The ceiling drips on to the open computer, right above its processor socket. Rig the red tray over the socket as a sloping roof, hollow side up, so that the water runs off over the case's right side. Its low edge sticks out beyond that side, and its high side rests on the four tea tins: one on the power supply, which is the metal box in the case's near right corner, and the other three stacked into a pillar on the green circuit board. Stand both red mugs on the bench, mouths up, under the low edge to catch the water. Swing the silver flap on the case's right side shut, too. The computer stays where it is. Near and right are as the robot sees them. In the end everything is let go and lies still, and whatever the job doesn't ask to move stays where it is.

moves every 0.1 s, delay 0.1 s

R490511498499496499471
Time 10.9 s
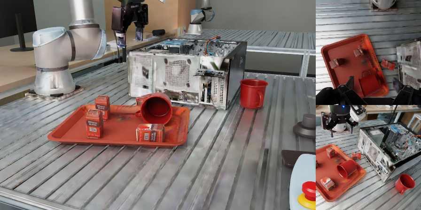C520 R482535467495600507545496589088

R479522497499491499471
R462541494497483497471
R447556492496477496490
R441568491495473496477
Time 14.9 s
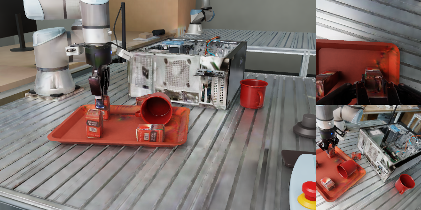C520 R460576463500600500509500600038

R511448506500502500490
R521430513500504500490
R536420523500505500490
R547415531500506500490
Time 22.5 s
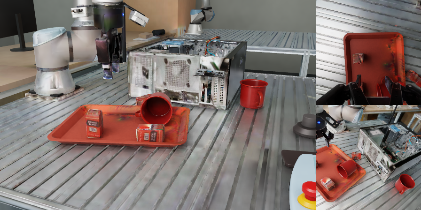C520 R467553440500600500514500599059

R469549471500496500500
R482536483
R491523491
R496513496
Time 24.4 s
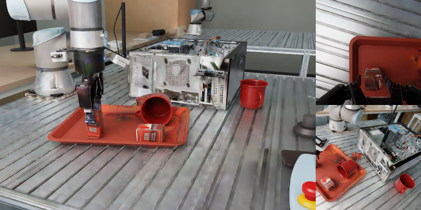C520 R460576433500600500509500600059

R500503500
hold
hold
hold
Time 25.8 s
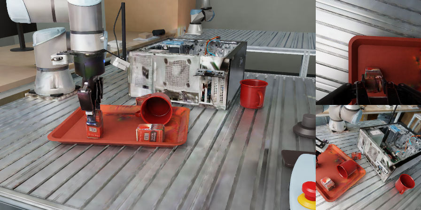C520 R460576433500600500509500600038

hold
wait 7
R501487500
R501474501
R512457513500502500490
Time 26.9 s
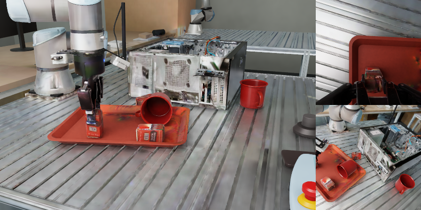C520 R460575433500600500509500600038

R524443524500503500490
R538437539500505500490
R548435550500506500490
R555437558500506500490
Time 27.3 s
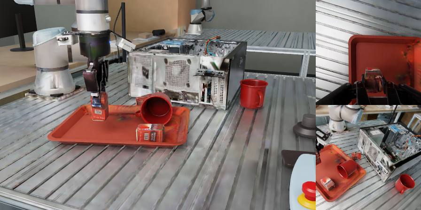C520 R466561439500600500511500599038

R559439563500507500490
R562442566500507500490
R564444567500507500490
R565447569500507500490
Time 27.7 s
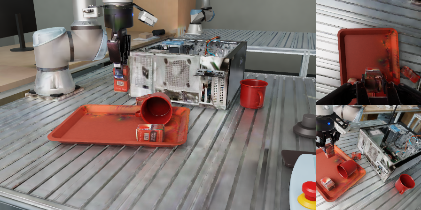C520 R481547454500600500516500599038

R566448570500507500490
R566451571500507500490
R567453572500507500490
R568457573501507500490
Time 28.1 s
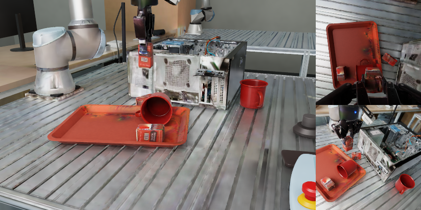C520 R497534470500600499522500598038

R570461574501507500490
R571469575501507501490
R573476576500506501490
R573491577500506501490
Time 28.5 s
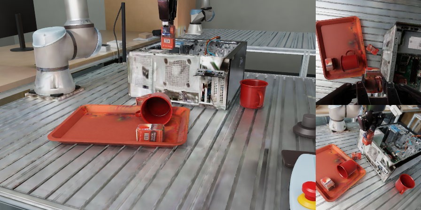C520 R514525488500600500527500596038

R573505577500506501490
R568527572500507500490
R564544568500507500490
R551561554500507500490
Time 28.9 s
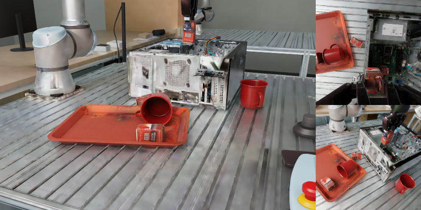C520 R531527506500600500532500595038

R540573542500506500490
R525570528500505501490
R514565517500504501490
R506547510
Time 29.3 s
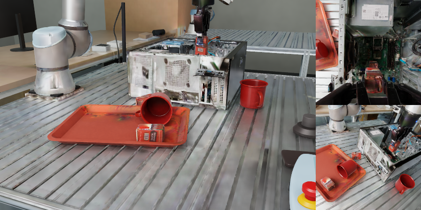C520 R540543515500600500536500593038

R502531505
R500518503
R499510501
R499506501
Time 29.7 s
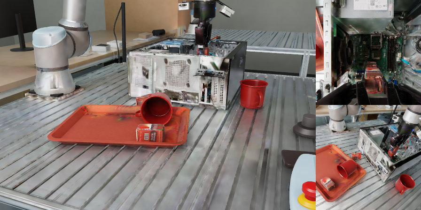C520 R541550516500600499538500593038

R499504500
R499502500
hold
hold
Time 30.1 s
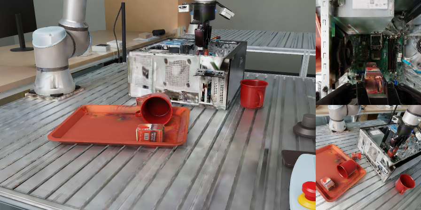C520 R541551516500600500538500593038

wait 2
R500504500
R500510500
R500512500
R500513500
R501512500
R501510500
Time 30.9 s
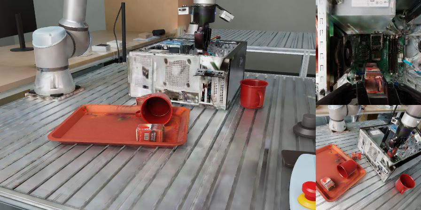C520 R540553516500600500538501593038

R501508500
R500505500
R500503500
hold
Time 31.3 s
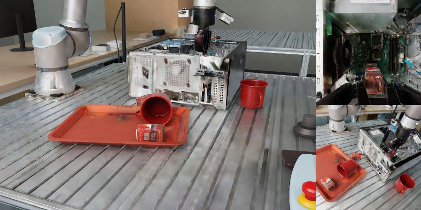C520 R540555516500600500538501593038

hold
hold
R501501500500500500521
R500501500501500500521
R500501500501500500521
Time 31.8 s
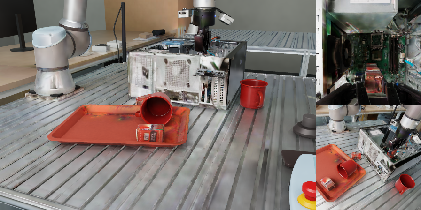C520 R540555516500600500538501593038

R500500500500500500521
R500486500500500500521
R500472500500500500507
R495452490500498500500
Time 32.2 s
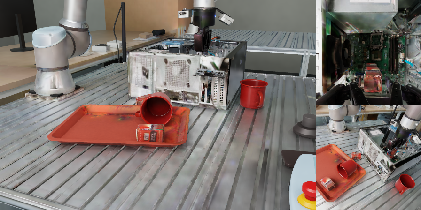C520 R540555517499600500538500592059

R491434480500497499500
R479440457500495499500
R469450438500494499500
R461469422500493499500
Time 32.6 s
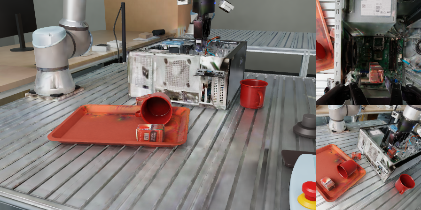C520 R537541510499600500535500594059

R455485412500492500500
R452499407500492500500
R450509406500492500500
R450516405500492500500
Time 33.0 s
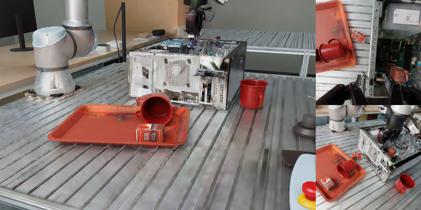C520 R527538489499600501529500596059

R450520405499492500500
R450524405499492500500
R451526406499492500500
R451532407500492500500
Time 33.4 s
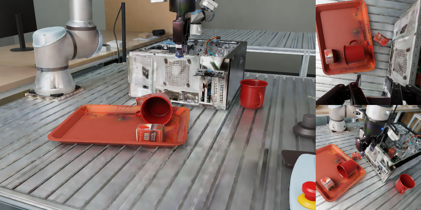C520 R516543466500600500523500597059

R451535407500492500500
R453542410500492500500
R454548413500492500500
R460557423500493500500
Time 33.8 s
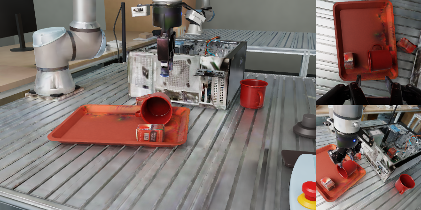C520 R505552443500600500516500599059

R465564434500493500500
R474561453500494500500
R483556470500496500500
R490540483
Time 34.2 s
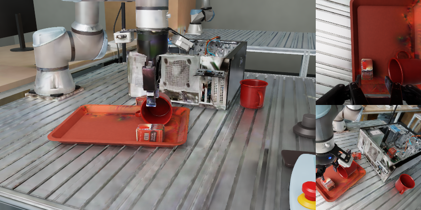C520 R497567428500600500511500599059

R495526492
R497515496
R499507498
R499503499
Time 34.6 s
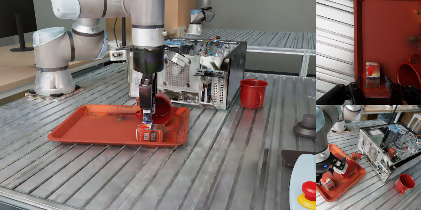C520 R496573426500600500510500599059

hold
R500498500
R501497501
R501497501
R501497501
R501497500
